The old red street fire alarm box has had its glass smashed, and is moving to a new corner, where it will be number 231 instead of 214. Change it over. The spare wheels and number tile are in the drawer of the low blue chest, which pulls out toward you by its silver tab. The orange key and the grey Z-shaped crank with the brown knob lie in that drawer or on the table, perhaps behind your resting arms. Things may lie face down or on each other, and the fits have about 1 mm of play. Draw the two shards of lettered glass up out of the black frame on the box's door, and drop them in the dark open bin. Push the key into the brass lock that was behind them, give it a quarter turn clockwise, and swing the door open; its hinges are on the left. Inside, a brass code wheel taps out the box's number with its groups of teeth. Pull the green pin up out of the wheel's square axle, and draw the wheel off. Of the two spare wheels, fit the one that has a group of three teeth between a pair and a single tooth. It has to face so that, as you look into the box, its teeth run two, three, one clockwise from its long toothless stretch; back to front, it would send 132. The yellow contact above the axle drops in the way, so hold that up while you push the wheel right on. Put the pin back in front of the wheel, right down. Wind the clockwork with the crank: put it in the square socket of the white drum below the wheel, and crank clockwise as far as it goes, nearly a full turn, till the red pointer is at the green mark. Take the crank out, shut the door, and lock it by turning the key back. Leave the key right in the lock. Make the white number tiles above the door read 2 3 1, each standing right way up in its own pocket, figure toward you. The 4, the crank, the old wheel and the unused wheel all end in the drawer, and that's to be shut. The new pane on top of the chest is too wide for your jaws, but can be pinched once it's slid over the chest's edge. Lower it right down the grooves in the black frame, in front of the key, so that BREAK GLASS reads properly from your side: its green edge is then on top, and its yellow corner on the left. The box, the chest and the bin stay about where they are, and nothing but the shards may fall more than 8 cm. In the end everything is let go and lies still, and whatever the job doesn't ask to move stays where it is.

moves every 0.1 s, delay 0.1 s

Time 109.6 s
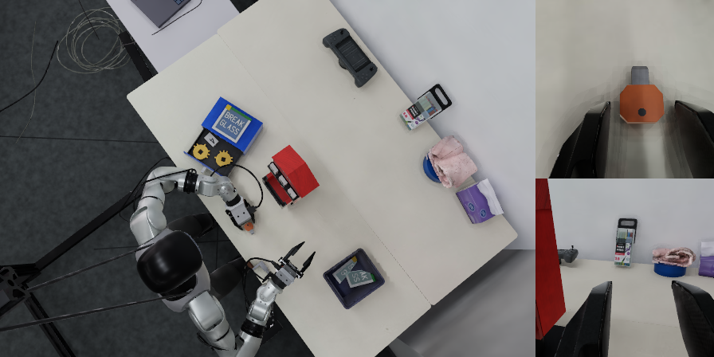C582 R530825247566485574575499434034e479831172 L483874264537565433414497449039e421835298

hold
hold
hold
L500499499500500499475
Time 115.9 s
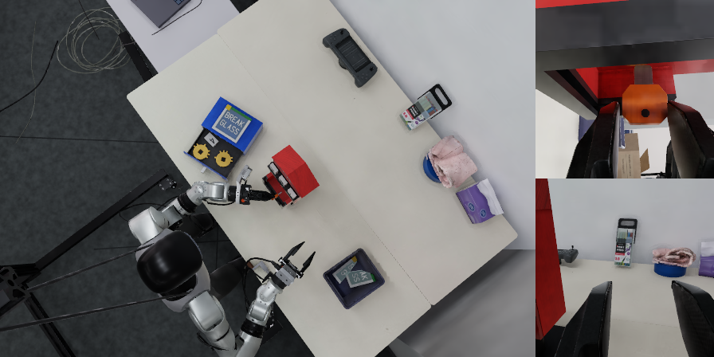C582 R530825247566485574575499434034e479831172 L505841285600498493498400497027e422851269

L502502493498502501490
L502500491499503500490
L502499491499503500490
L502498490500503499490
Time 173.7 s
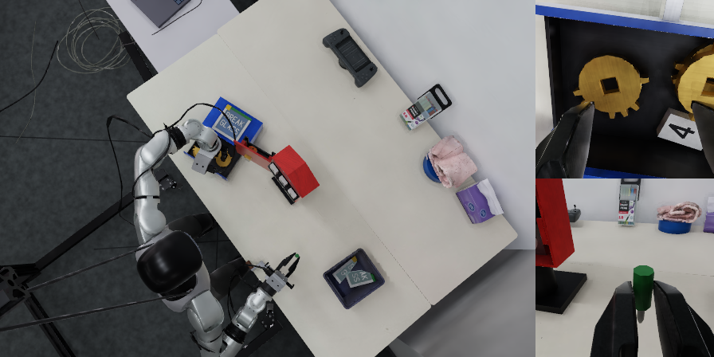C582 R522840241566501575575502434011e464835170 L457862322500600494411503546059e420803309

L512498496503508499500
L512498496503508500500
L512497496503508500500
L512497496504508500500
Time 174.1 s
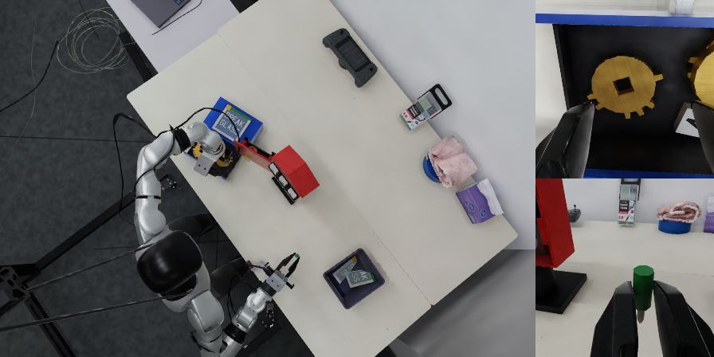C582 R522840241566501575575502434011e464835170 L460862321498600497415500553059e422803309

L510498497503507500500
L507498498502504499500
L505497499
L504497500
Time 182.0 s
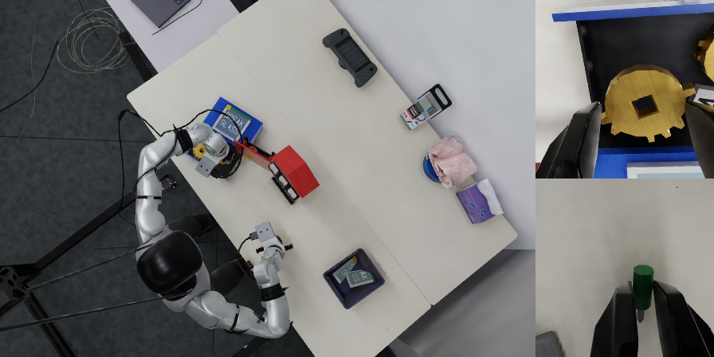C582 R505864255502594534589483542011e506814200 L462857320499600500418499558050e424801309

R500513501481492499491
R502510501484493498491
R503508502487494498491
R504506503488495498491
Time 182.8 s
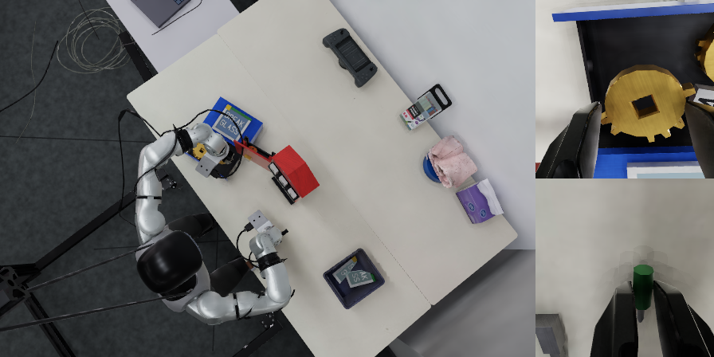C582 R501871255497600499578502562011e506809218 L462857320499600500418499558050e424801309

R507498504
R507496505502501497491
R506495506502501498491
R506495505502501498491
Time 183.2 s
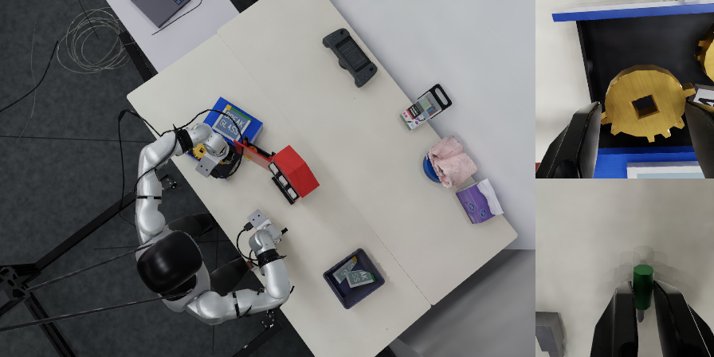C582 R501871255498600497578503563011e506809220 L462857320499600500418499558050e424801309

R506495505502501498491
R505496505
R504497504
R502498502
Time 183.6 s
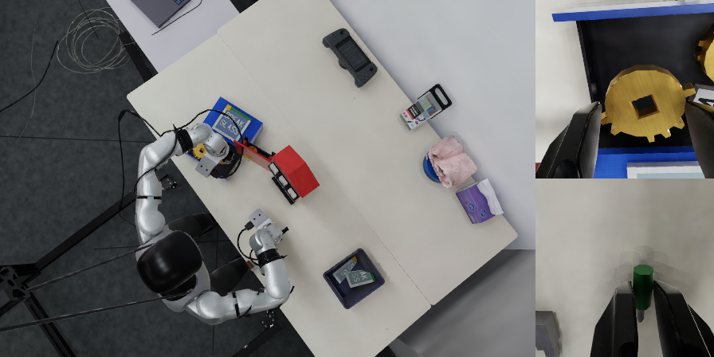C582 R503870256499600499578501562011e506808220 L462857320499600500418499558050e424801309

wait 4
R500503500
R500505500
R500508500
R499510500
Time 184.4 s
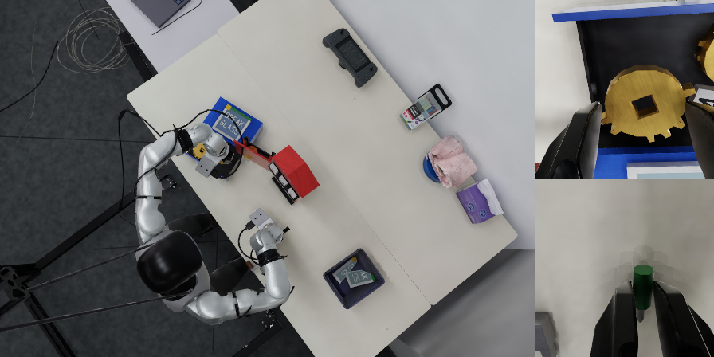C582 R503871256500600499579501562011e506809220 L462857320499600500418499558050e424801309

R499509500
R499507500
R499506499
R498506499
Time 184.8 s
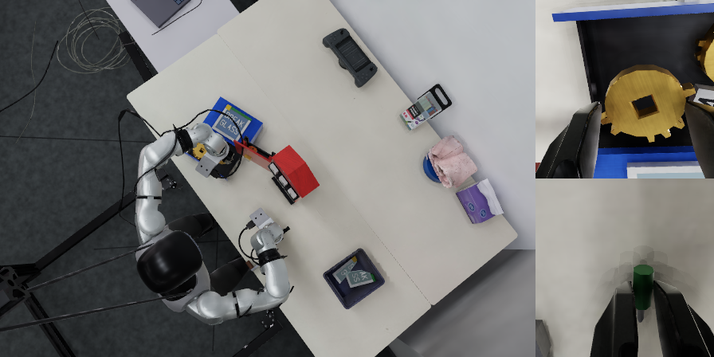C582 R503873257500600499579501562011e506810220 L462857320499600500418499558050e424801309

R498506499
R498506499
R498506499
R498506499
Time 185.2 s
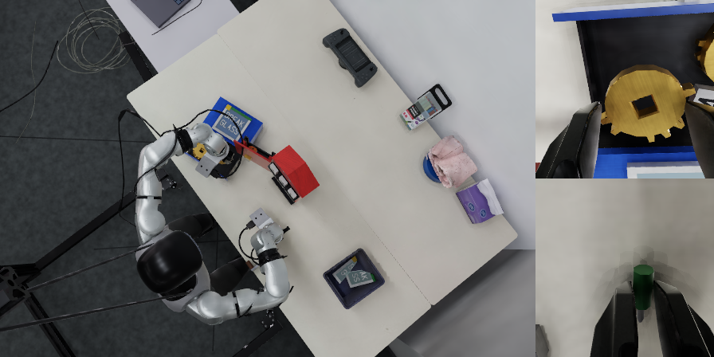C582 R503874257500600499579501562011e505811220 L462857320499600500418499558050e424801309

R498506499
R498506499
R498506499
R498506499
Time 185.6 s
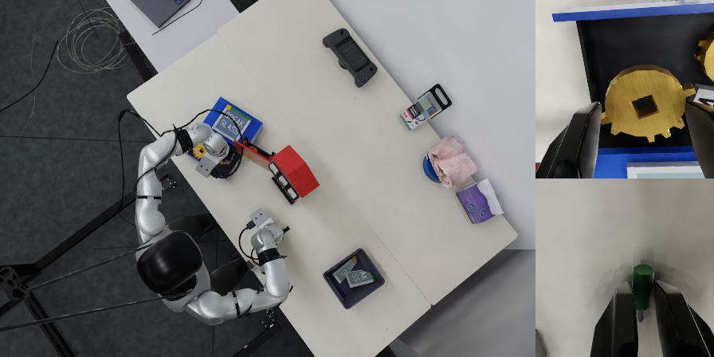C582 R503875257500600499579501562011e505811220 L462857320499600500418499558050e424801309

R500500500500500500491
hold
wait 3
R500501500500500500540
R500501500500500500540
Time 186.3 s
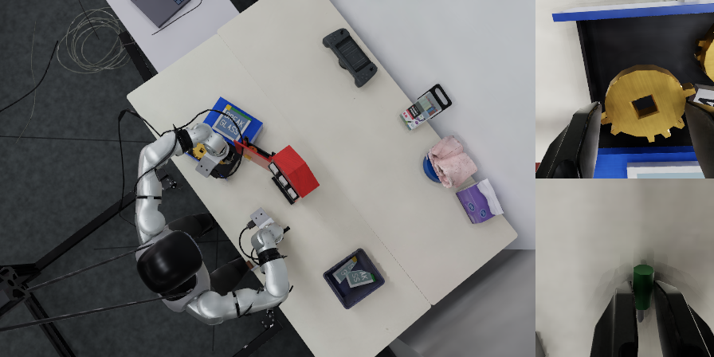C582 R503875257500600500579500562020e505811220 L462857320499600500418499558050e424801309

R499501499500500500539
R499501499500500500520
R499500499499500501507
hold
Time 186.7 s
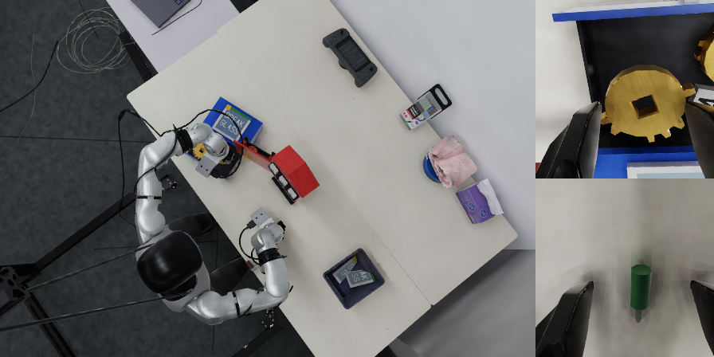C582 R504875257500600500579500562059e505811220 L462857320499600500418499558050e424801309

hold
hold
L504496489495497496490
L508491479489494492490
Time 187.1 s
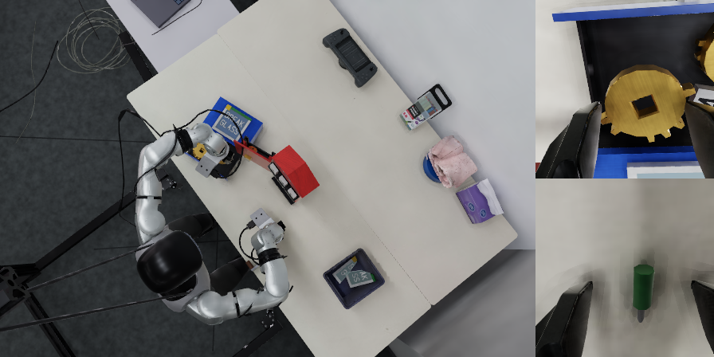C582 R503875257500600499579500562059e505811220 L462857320499600499418500557050e423801309

R500495500 L511488471484493489490
R500490500 L513489468481493488490
R500487500 L514490469480494489490
R499486499 L515490470480494489490
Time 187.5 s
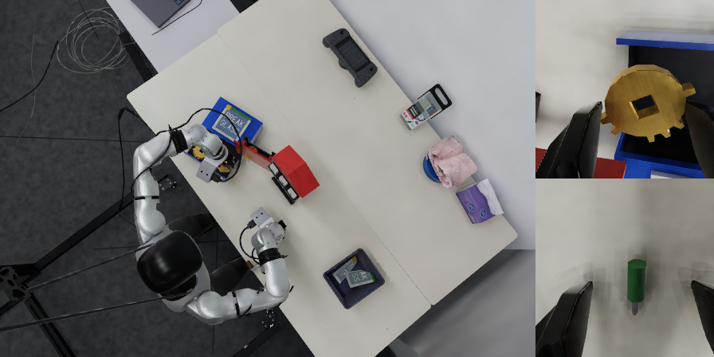C582 R504872257501600500578500562059e505809220 L466853310513597480414522547050e419800309

R499486500 L515491472480494490490
R499486500 L515491473479494490490
R497487501505502506500 L517491474478494490490
R496487503510504513500 L518490474478495490490
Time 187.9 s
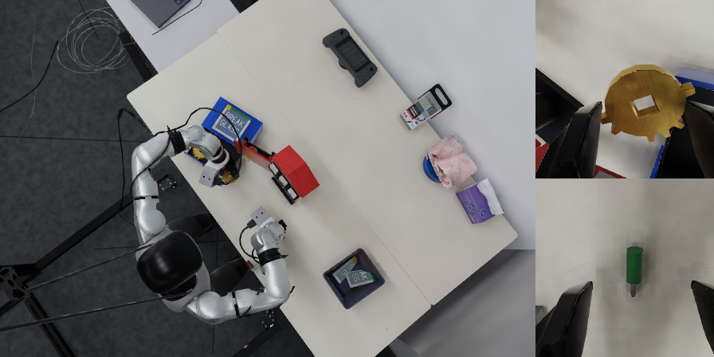C582 R504867257499600500579500561059e506807218 L471850301526588459415541533050e418801309

R495487505513505517500 L518490474478495491490
R492487508514504518500 L517489475478494491490
R493486508515504518500 L517487475478494492490
R494486508515504518500 L518486474478494492490
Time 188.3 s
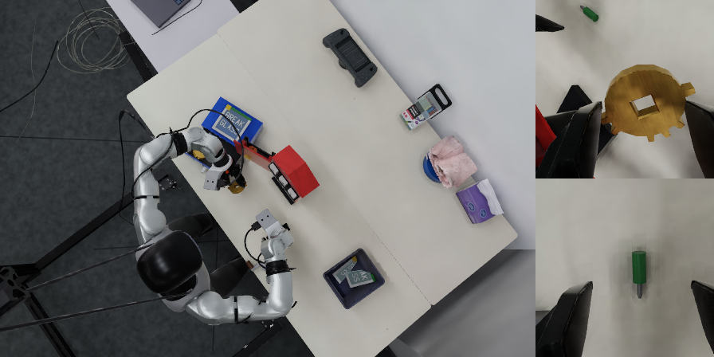C582 R503864258480597516582508556059e507807210 L477848293537572442418555515050e419804309

R495485508515504518500 L519485473478494492490
R495484509515504518500 L519485473478493492490
R496484508515504518500 L520484474478493493490
R496483508515505518500 L520483475477493494490
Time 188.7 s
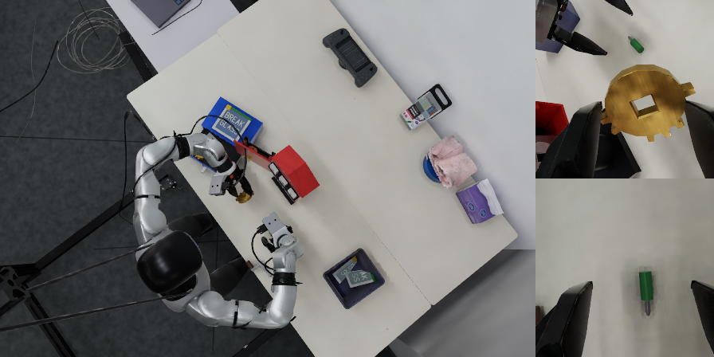C582 R501860259461586532582518554059e507809204 L483844284548553430422562494050e420808309

R497483508515505518500 L521484476477493494490e504518498
R497482508515505518500 L521484477477493495490e505520497
R497482507516505517500 L522483479477493494490
R498482507516506517500 L523482481478492494490
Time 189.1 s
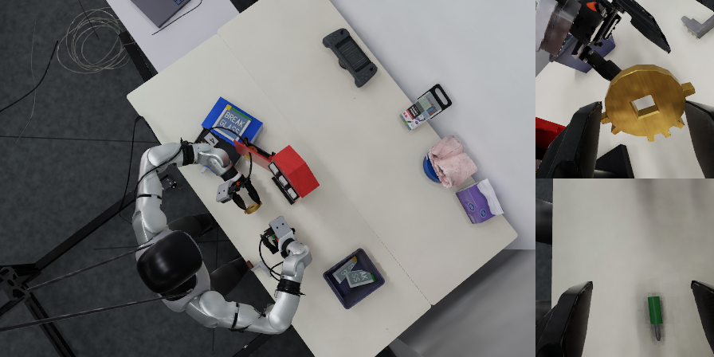C582 R500856261446570547581527552059e506812200 L490840276556531423427561471050e422813308

R498481507516505518500 L514488488485495496490
R499481507515505518500 L506492494493497498490
R498481507515505518500 L502495498497499498490
R497481507515505518500 L501496497
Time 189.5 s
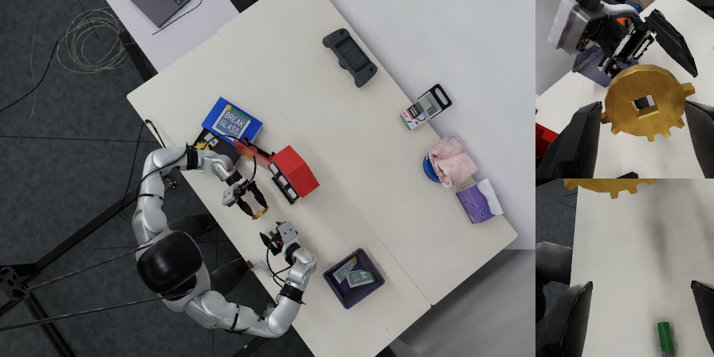C582 R499851263437549561578536552059e505816197 L494838273561521423430559461050e424816308

R498481506516506518500 L500496498
R498481506516506518500 L500497498
R499480506516506518500 L500497498
R499480506516505518500 L500498499
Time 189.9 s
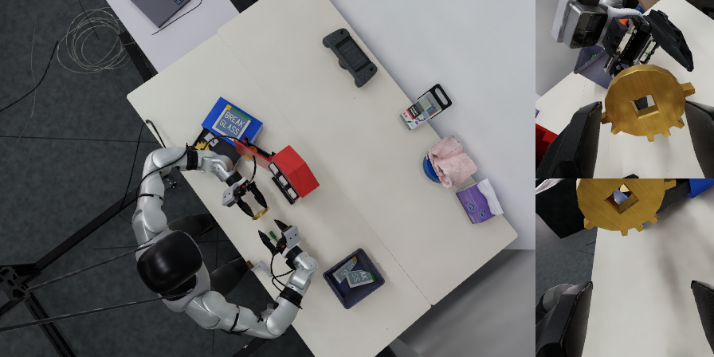C582 R498847264434524571573543553059e503820196 L494838273561520423430560460050e423816307

R500482505514505517500
R500484504513505515500
R500486503511504512500
R500486502510504512500
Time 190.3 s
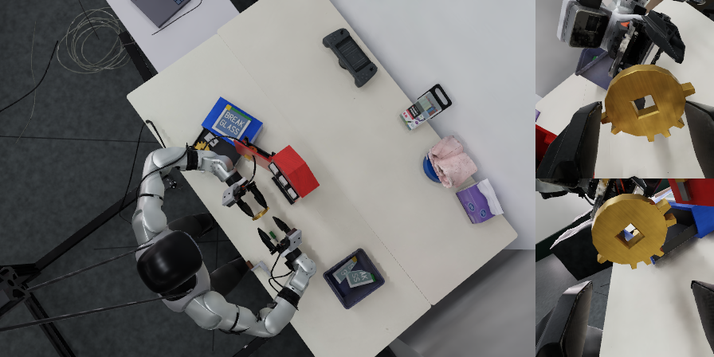C582 R497842266435502576567548556059e501825196 L494837273561519423431560460050e423816307

R500487502510504512500
R500487502510504512500
R501490501507502508500
R501493500504501504500
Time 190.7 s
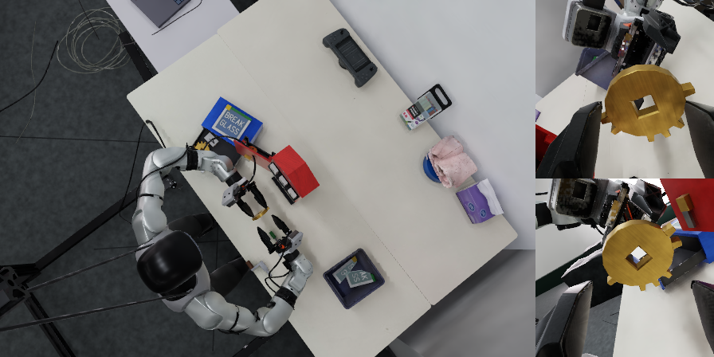C582 R497839267439487578563551558059e500827196 L494837273561519423431560460050e423816307

R501496500502501502500
R500496500
R500497500
R499497500
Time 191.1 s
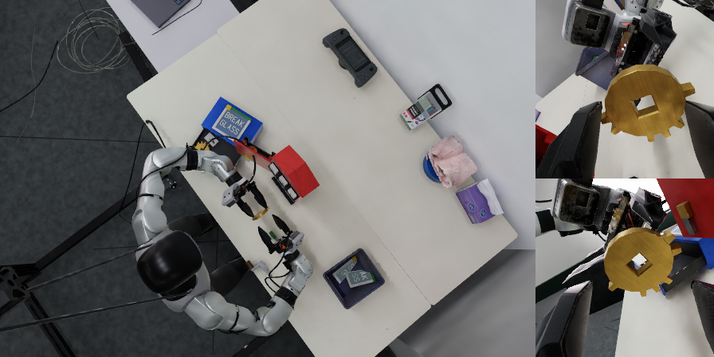C582 R498839267440486578563551558059e500828196 L494837272561519423431560460050e423816307

hold
hold
hold
hold
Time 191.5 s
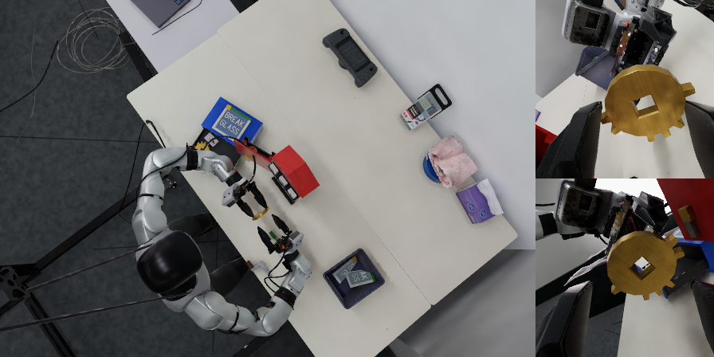C582 R497838267440484578563551559059e499828196 L494837272561519423431560460050e423816307

hold
R498501503501499500500
R495501507503499501500
R494501509
R494500508
R494501508
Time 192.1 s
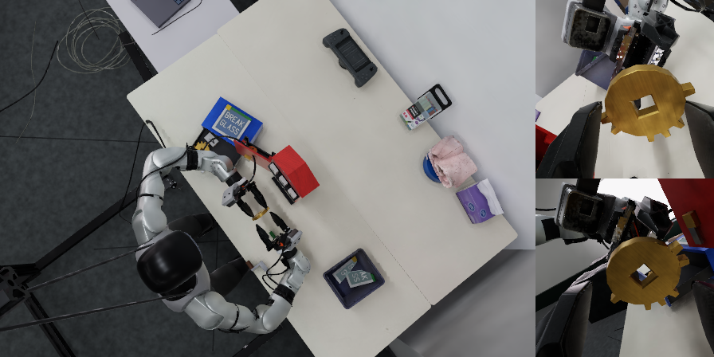C582 R496838269440481578562550560059e499829198 L494837272561519423431560460050e423816307

R492500508
R492500507
R492500507
R493500506
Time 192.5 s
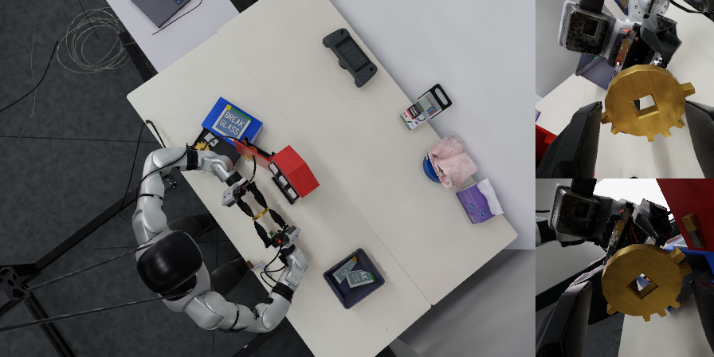C582 R494837272441481578563550560059e499830198 L494837272561519423431560460050e423816307

R495501504
R497502502
R497502501
R498502501
